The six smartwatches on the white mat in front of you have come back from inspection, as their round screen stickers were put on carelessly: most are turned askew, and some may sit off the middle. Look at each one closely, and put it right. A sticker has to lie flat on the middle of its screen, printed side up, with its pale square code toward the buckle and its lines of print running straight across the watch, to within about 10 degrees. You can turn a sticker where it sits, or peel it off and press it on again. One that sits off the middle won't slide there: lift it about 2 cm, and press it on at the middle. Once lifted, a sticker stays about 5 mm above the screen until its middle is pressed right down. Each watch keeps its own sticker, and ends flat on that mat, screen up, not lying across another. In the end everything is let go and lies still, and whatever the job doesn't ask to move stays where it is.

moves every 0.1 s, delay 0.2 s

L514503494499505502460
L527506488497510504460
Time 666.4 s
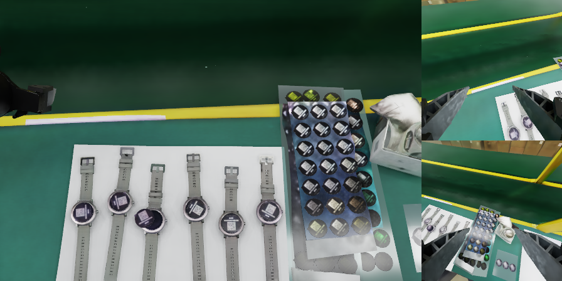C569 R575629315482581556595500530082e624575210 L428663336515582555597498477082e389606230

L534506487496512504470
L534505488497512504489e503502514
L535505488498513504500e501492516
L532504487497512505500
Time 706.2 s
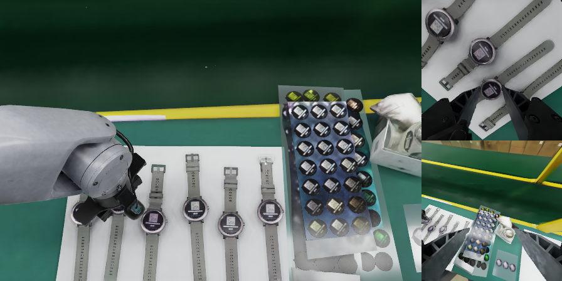C569 R575629315482581556595500530082e624575210 L458707301500600500434500425040e413584276

hold
L500495500
L500489500
L486489497500501500500
L476492495
L473495493499500501500
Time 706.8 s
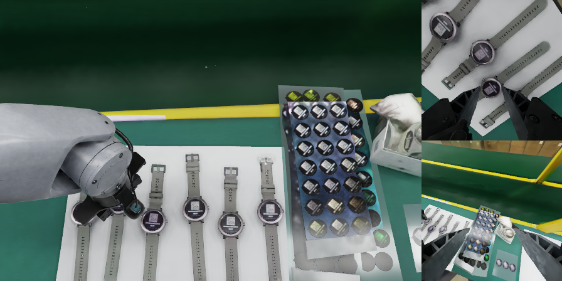C569 R575629315482581556595500530082e624575210 L456704301500600500433500426040e411582275

L486497496e488500489
L488501497e490503491
L489504496500501499500
L487504496
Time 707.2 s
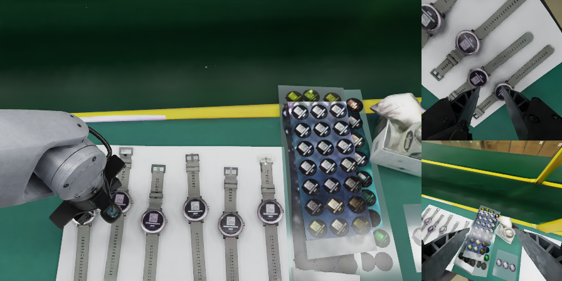C569 R575629315482581556595500530082e624575210 L449703299499600500433499426040e406580270

L489503497
L491502498
L493502498
L494501499500501501500
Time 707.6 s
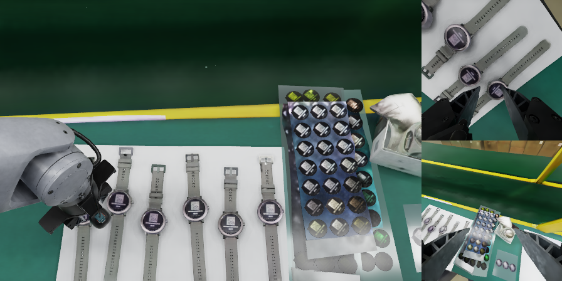C569 R575629315482581556595500530082e624575210 L445704297500600499432499426040e404581268

L494501499
L494501499
L494502499
L496501500
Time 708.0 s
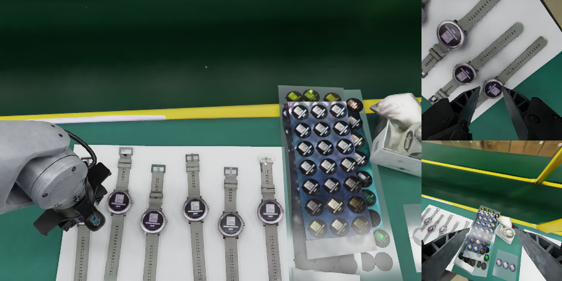C569 R575629315482581556595500530082e624575210 L442705296499600499432498427040e403581267

L498500500
hold
hold
hold
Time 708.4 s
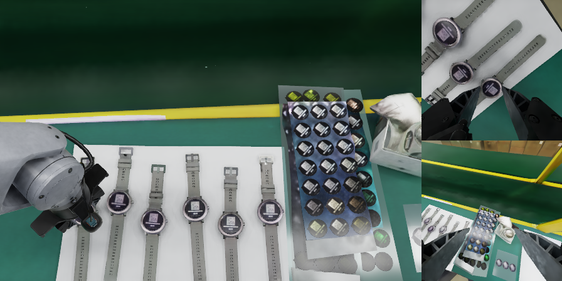C569 R575629315482581556595500530082e624575210 L442705296499600499432498427040e403581266

L498502501
L498503501
L498503500
L499503500
L500503500
L500502500
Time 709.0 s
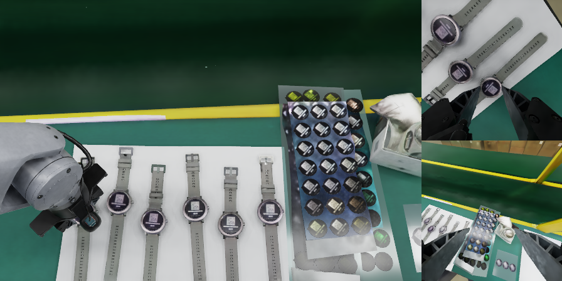C569 R575629315482581556595500530082e624575210 L441706296499600499432499427040e403581266

L500502500
hold
L500502500
hold
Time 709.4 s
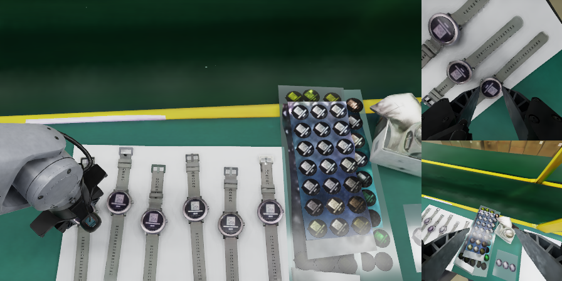C569 R575629315482581556595500530082e624575210 L441706296499600499432499427040e403582267

L500502500
L500500500
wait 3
L500500500500500500481
L500501500500500500482
L500501499500500500489
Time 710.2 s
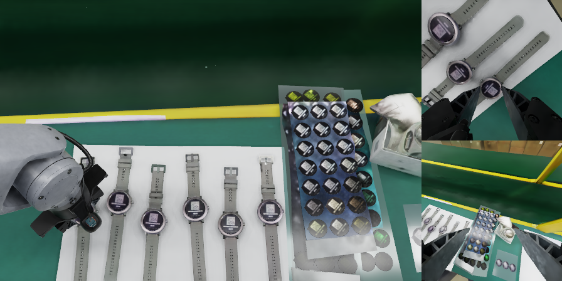C569 R575629315482581556595500530082e624575210 L441707297499600499432499427032e403582267

L500501499500500500490
L500501500500500500490
hold
L500498500500505499490
L500495500500510499490
L500496500500529499490
L501498501501548500490
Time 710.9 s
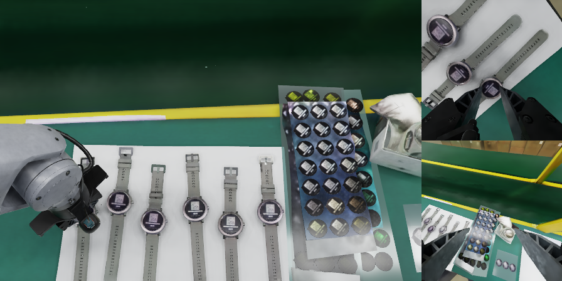C569 R575629315482581556595500530082e624575210 L441706296500600499427499432032e404580267

L500499500501553500490
L501498499500553500490
L500498500499552501490
L500499500500553501490
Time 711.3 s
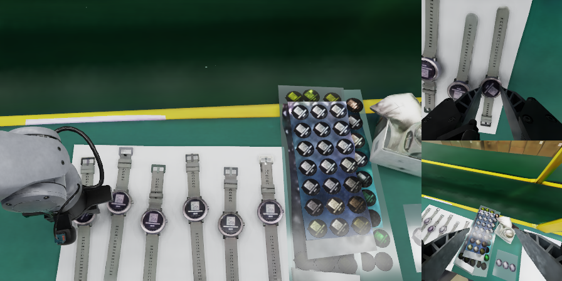C569 R575629315482581556595500530082e624575210 L441706296500600501400500502032e406576270

L499499500500553501490e507493505
L499499498499552501490e510492506
L500501499500529500507
L499503500500506500500
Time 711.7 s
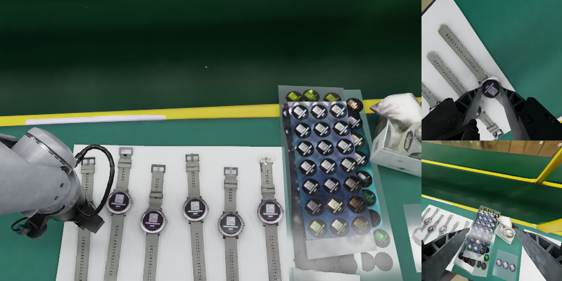C569 R575629315482581556595500530082e624575210 L441706296500600500426500567032e410573272

L500502500
L500502501
L501501501500500500514
L501500501500500500507
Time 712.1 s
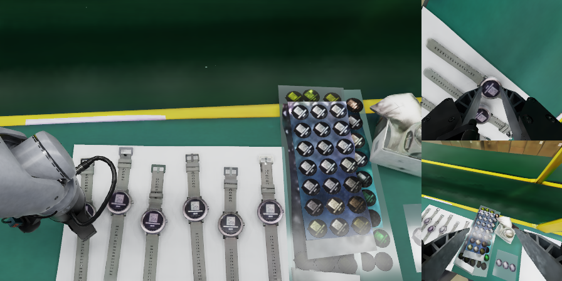C569 R575629315482581556595500530082e624575210 L441707296500600500437500577032e411572273

hold
L502500498
L502500499
hold
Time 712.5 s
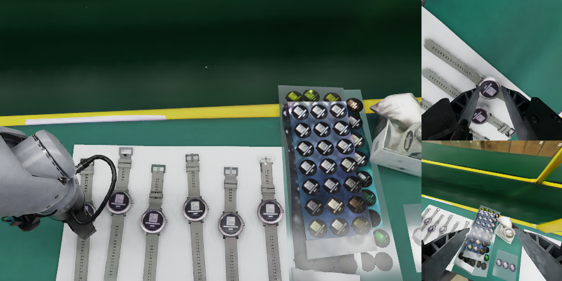C569 R575629315482581556595500530082e624575210 L441707297499600500437499577039e411572274

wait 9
L501494499
L501487499
L488467501
L477451502
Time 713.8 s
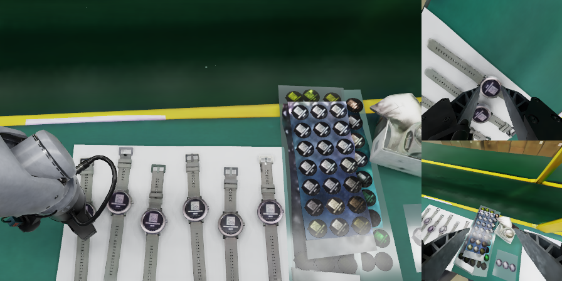C569 R575629315482581556595500530082e624575210 L441704296500600500437500577039e410569271

L472452505
L472459505
L478475504
L485487504
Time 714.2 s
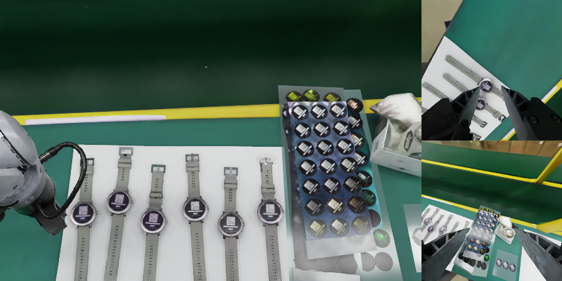C569 R575629315482581556595500530082e624575210 L431687295500600499437501578039e406559261

L490493502
L492495502
L494496502
L494496502
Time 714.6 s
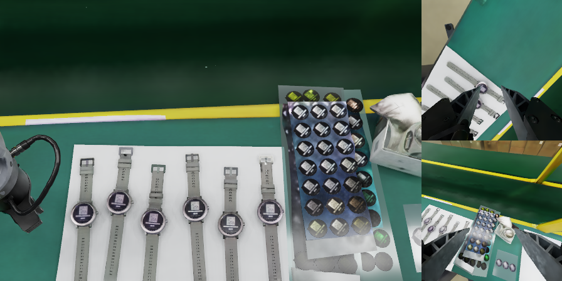C569 R575629315482581556595500530082e624575210 L427684295500600499437500577039e404554256

L495496502
L494496502
L495496502
L497498503
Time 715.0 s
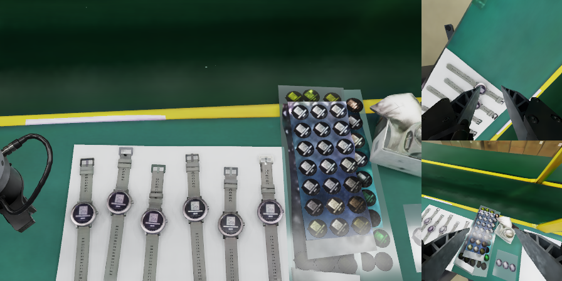C569 R575629315482581556595500530082e624575210 L425683295500600499437500577039e404553255

L499499502
hold
hold
hold
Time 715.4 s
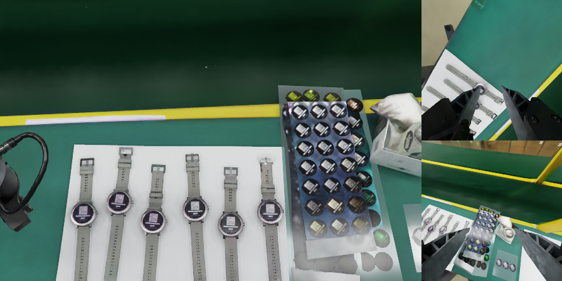C569 R575629315482581556595500530082e624575210 L424682295500600500437500577039e404553254

hold
hold
hold
hold
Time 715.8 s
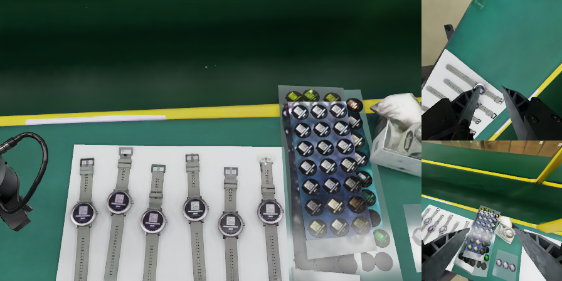C569 R575629315482581556595500530082e624575210 L424682295500600500437500577039e404553254

hold
hold
hold
hold
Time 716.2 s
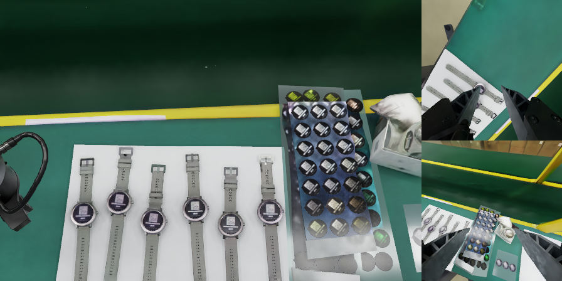C569 R575629315482581556595500530082e624575210 L424682295500600500437500577039e404553254

hold
hold
hold
hold
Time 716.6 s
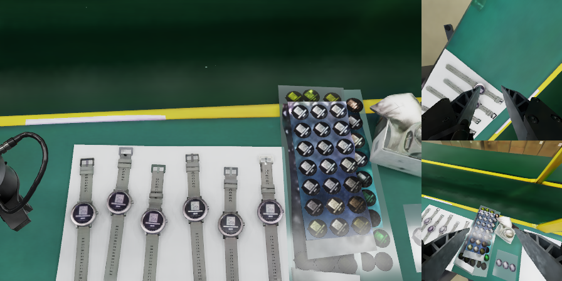C569 R575629315482581556595500530082e624575210 L424682295500600500437500577039e404553254

done
